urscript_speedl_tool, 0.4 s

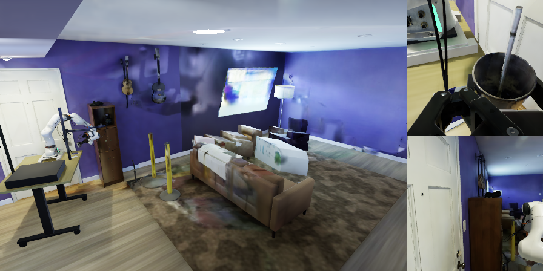R -1920 1151 3090, -92 39 -9, -9 2 100, 66. Camera 1035, 0 31 95, 100 0 0

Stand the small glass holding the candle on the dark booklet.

speedl(in_tool([-0.004, -0.011, 0.012, 0.03, 0.00, -0.02]), a=5)
rq_move(96)
